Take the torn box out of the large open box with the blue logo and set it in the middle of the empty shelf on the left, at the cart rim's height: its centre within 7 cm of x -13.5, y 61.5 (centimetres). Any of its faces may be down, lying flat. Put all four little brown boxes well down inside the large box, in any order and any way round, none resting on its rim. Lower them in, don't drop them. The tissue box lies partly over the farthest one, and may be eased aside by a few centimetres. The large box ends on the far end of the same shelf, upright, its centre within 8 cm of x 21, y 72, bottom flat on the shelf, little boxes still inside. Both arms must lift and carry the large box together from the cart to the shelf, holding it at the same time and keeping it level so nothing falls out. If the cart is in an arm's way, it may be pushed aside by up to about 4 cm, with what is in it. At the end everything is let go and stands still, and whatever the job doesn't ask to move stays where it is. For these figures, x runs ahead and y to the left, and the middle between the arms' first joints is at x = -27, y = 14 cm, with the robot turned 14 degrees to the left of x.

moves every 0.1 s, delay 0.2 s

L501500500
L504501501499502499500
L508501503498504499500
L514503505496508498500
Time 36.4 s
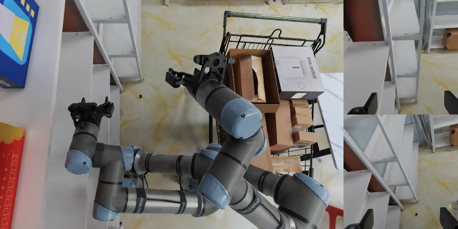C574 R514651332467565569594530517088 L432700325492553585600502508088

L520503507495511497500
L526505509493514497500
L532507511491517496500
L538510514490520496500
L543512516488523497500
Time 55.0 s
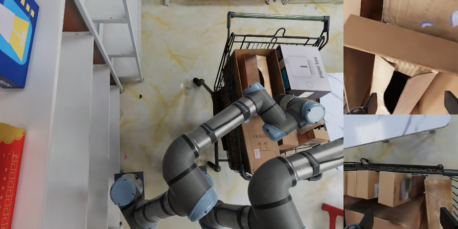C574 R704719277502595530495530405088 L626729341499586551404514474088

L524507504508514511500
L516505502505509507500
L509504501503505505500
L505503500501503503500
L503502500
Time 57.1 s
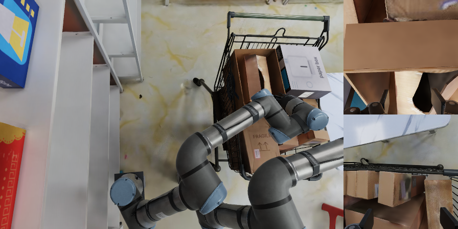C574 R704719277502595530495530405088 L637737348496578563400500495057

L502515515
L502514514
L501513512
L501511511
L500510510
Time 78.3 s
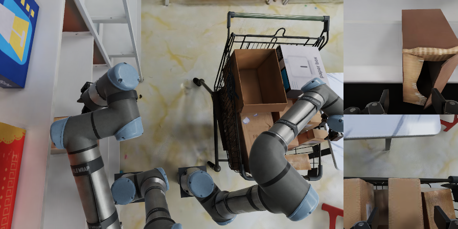C574 R702746300517595473495474404075 L423684305436577493511500401060

R501513496
R500512497499501499500
R500510497
R500508497
R500507498
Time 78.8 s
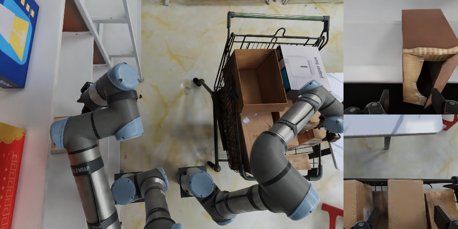C574 R703751299517595473495473404075 L423684305436577493511500401060

R499507498
R499506498
R499506498
R499505499
R499505499
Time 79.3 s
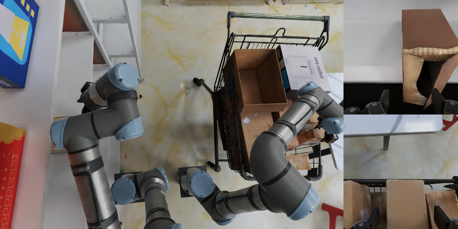C574 R702753298518594472494473404075 L423684305436577493511500401060

R500504499
R500504499
R500504498
R499504498
R499504498
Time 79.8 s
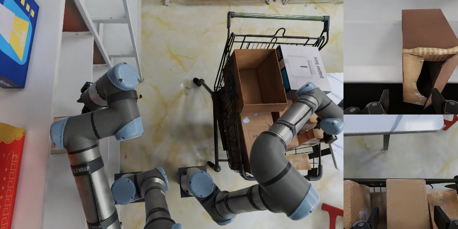C574 R702754298518594472494473404075 L423684305436577493511500401060

R499504498
R500503498
R500503498
R500503498
R500502498
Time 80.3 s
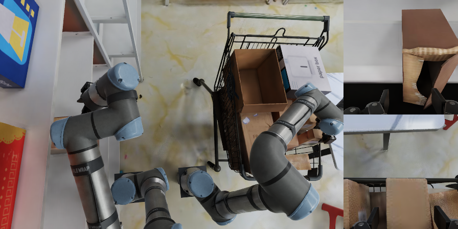C574 R702756297518594472494473404075 L423684305436577493511500401060

R500502498500500500460
R500501499500500500460
R500500499500500500460
hold
R500500499500500500464
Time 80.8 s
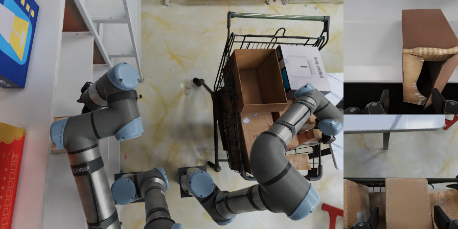C574 R702756297518594472494473404071 L423684305436577493511500401060

R500500499500500500478
R500500499500500500483
R500500499500500500483
R500500499500500500483
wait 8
R496484506502500499490
R484447521507500495490
R467399537514499490490
R469405536514499491490
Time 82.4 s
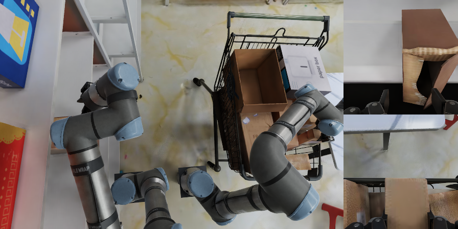C574 R702756297518594472494473404047 L423684305436577493511500401060

R454377541518499488490
R463406530514499491490
R454395528517499491490
R457408522515499492490
R466430515512499494490
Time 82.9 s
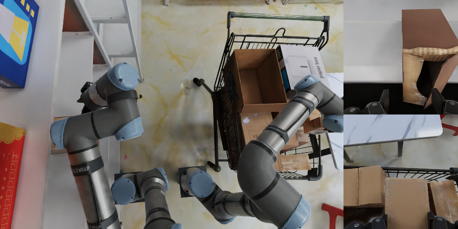C574 R692727307527595486493488401047 L423684305436577493511500401060

R477453510508499496490
R487473506504500498490
R493486504
R497492502
R498495502
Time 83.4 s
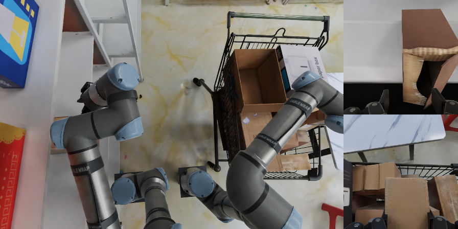C574 R683709311532595496493499400047 L423684305436577493511500401060

R499496501
R500498501
hold
hold
hold
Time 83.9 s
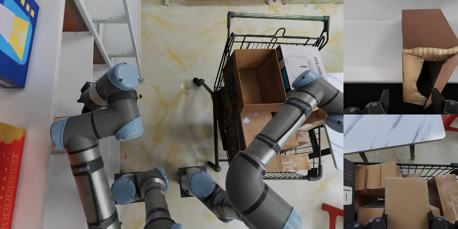C574 R682707312532595497493499400047 L423684305436577493511500401060

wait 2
R496501509
R482501533
R461501566
R434500599500500501490
R441500586
R421500601
R405499607
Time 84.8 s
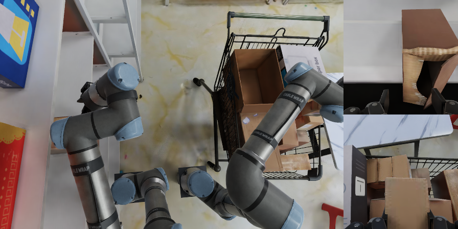C574 R674707325532595497493499400047 L423684305436577493511500401060

R421500586
R410499587499501500490
R412499577
R422499563
R443499544
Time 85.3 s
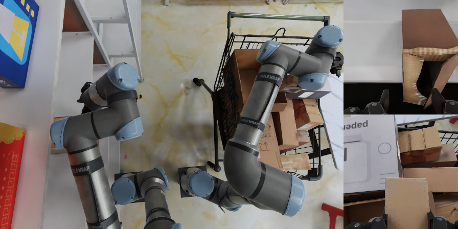C574 R650706353532595497493499400047 L423684305436577493511500401060

R464500526
R481500514
R490501507
R495501503
R498501501
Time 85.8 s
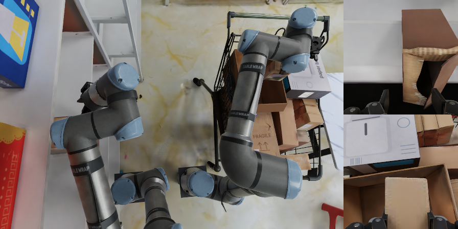C574 R634706366532595496492499400047 L423684305436577493511500401060

hold
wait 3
R501507504
R504527513
R507556526
R509590536
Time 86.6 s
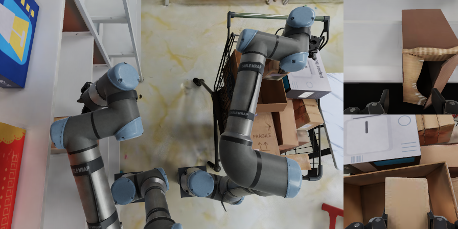C574 R633707367532595496492499400047 L423684305436577493511500401060

R510620542
R508601533
R508614529
R506620523
R505626517
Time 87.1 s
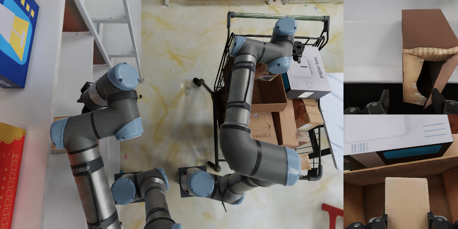C574 R635732377532595496492499400047 L423684305436577493511500401060

R503619510
R502596504
R501565501
R500539499
R500520499
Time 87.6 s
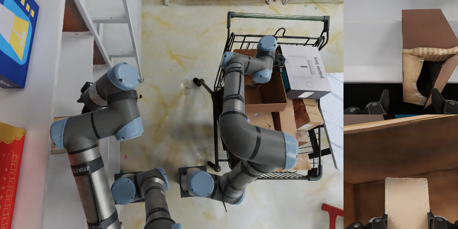C574 R637766382532595496492499400047 L423684305436577493511500401060

R500510499
R501505499
R501503499
R501501499
R501500499
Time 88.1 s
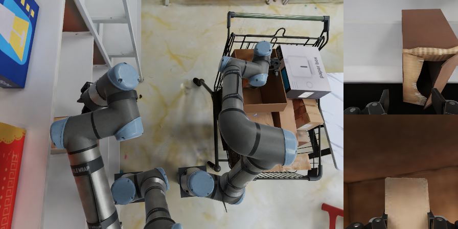C574 R637773382532595496492499400047 L423684305436577493511500401060

R500500500
R500499500
hold
R500503500
R500506500
R500509500
R500508500
R500506500
R500504500500500499540
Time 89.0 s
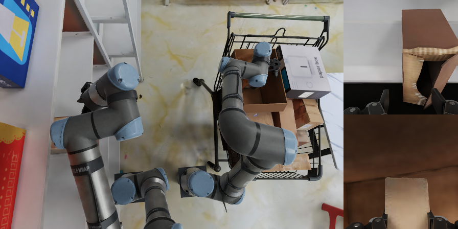C574 R637774382532595496492499400047 L423684305436577493511500401060

R500502500500500499540
R500501500500500499540
R499500500500500500540
R499500501500500500536
R499499501500500500522
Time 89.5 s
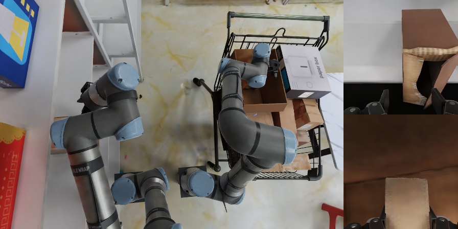C574 R637776382532595496492499400059 L423684305436577493511500401060

R499499501500500500508
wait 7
R500494499
R500488499
R500482500
R500477500
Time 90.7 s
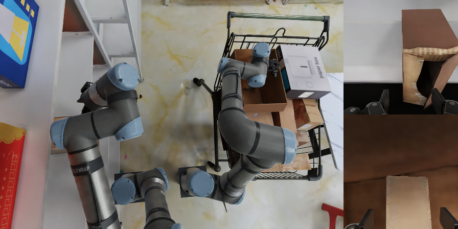C574 R637775382532595496492498400087 L423684305436577493511500401060

R500477500
R500482500
R500488500
R500492500
R500495500
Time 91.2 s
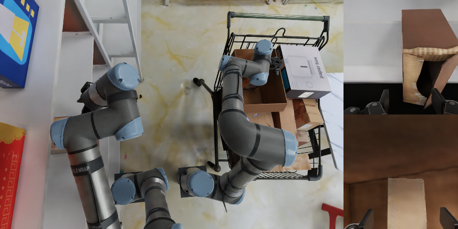C574 R637770382532595496492498400087 L423684305436577493511500401060

R500497500
R500497500
R500498500
hold
hold
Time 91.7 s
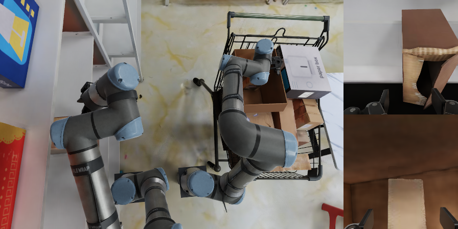C574 R637769382532595496492498400087 L423684305436577493511500401060

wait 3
R505487492
R515454469
R527410434
R525416438
R528388408
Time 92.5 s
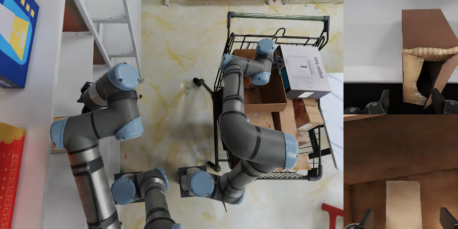C574 R638765380533594496492499400087 L423684305436577493511500401060

R520414426
R519398402
R513424423
R509418410
R505431420
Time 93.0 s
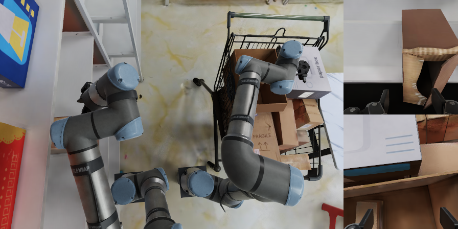C574 R645735356533594496492499400087 L423684305436577493511500401060

R503449439
R501467459
R500482477
R500492489
R500496495
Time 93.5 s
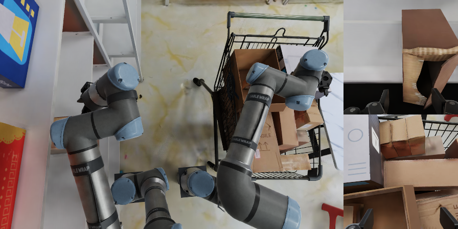C574 R647717335533594496492499400087 L423684305436577493511500401060

R500499498
R500500499
hold
hold
hold
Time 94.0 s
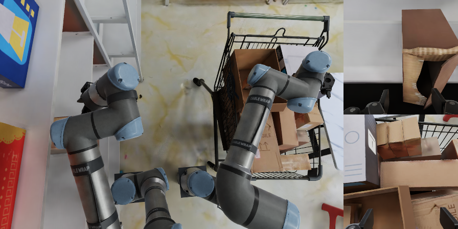C574 R647715333532595496492499400087 L423684305436577493511500401060

R501501501
R503501501499498501500
R506502502497495502500
R510502503495492503500
R514503504493489504500
R518504504492485505500
R522506505490482506500
R526507505489479507500
R530509505488476509500
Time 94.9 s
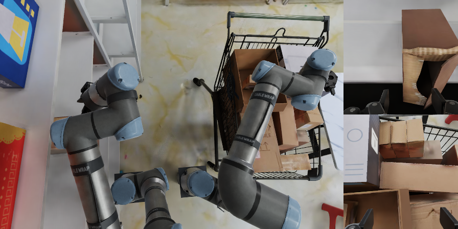C574 R650715334530595494501493400087 L423684305436577493511500401060

R533511505488474510500
R536513504487472512500
R539515503488470513500
R542517501488468514500
R544520500489466515500
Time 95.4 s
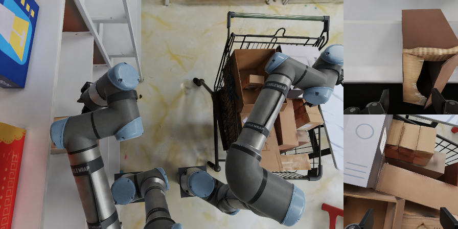C574 R659718336523597489527483405087 L423684305436577493511500401060

R546522498489465516500
R547524496490465517500
R548526494491464518500
R548528491493465518500
R547529489494465518500
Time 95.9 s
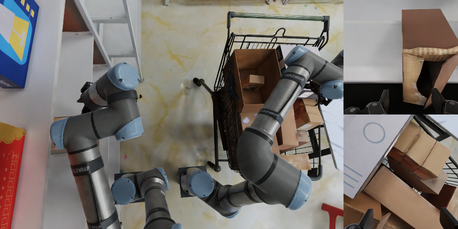C574 R673724335513598484561479423087 L423684305436577493511500401060

R546530487496465518500
R545531486497466518500
R543532484498467518500
R541532483499469518500
R538531482500471517500
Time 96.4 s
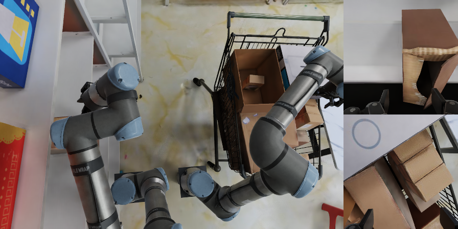C574 R687732332501598480587489452087 L423684305436577493511500401060

R535530482501473516500
R532528482502475515500
R528526483502478513500
R524523485503481512500
R520520487502484510500
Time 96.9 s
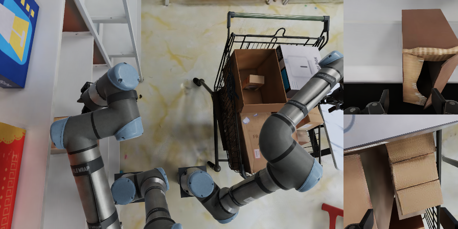C574 R698741327490597479598506480087 L423684305436577493511500401060

R516517489502487508500
R512513492501491506500
R507509495501494503500
R504505497501497502500
R502503499
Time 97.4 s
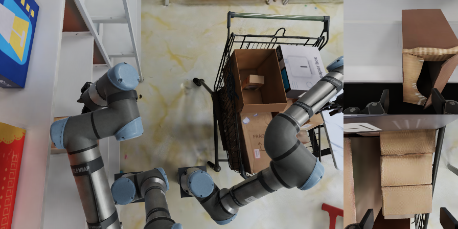C574 R704746323484596479599516496087 L423684305436577493511500401060

R501502500
R501502500
hold
hold
hold
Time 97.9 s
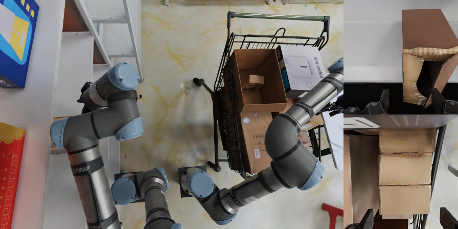C574 R704747323483596479599517498087 L423684305436577493511500401060

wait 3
R499505500
R498509499500501501500
R497513498
R496515498501501502500
R497512498
R497510498
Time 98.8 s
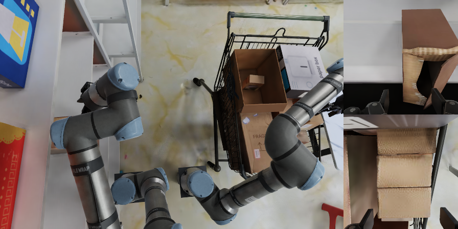C574 R704749323483596479598517498087 L423684305436577493511500401060

R497509498
R497508498
R497508498
R497507498
R497507498
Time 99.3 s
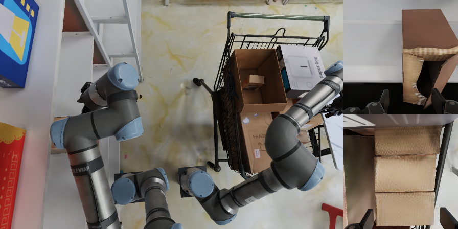C574 R704753322481596480598519498087 L423684305436577493511500401060

R498506498
R498505498
R498505498
R498503498
R498503498
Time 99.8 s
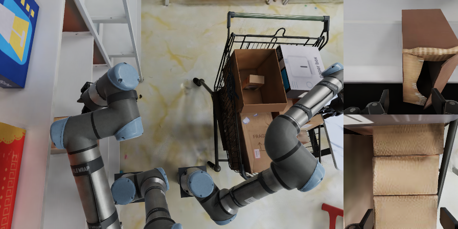C574 R703756322481596480598519498087 L423684305436577493511500401060

R498502498
R499502498
R499502498
R499502498
R499501498
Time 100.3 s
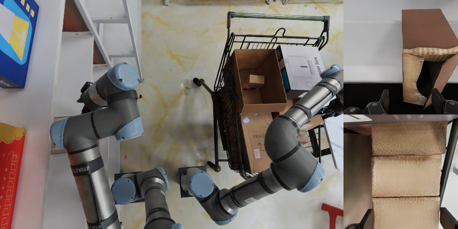C574 R703758322481596480598519498087 L423684305436577493511500401060

R499501498
R498502499
R498502499
R498502499
R499502499
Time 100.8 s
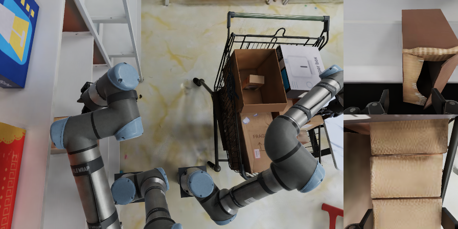C574 R703759321481596480598519498087 L423684305436577493511500401060

R499501499
R499501499
hold
hold
R499498499501501500482
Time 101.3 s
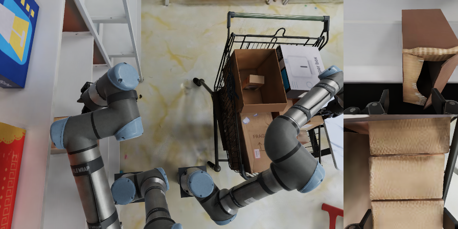C574 R702760321481596480598519498087 L423684305436577493511500401060

R499498499501501500482
R499498499501501500482
hold
R500499499500500500489
R500500500499500500490
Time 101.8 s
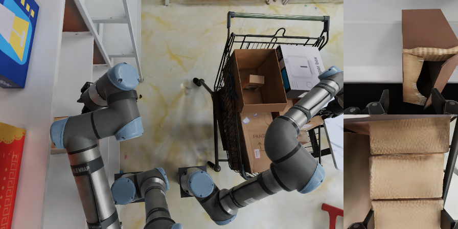C574 R702760321481596481598519497081 L423684305436577493511500401060

R500500500499500500490
hold
hold
hold
R500502502
R500502501
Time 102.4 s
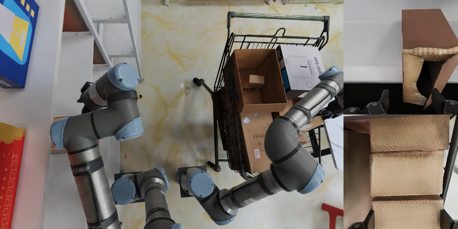C574 R702759320481596481598519497081 L423684305436577493511500401060

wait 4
R498484500503499499490
R491443500508497495490
R479390497514494490490
R480395496513494491490
R469366491516492487490
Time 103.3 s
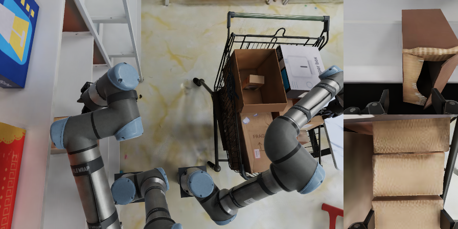C574 R701756321482597483598518498081 L423684305436577493511500401060

R474398491512494490490
R466387487514493489490
R467401486512494490490
R474425488509495493490
R481450491506497495490
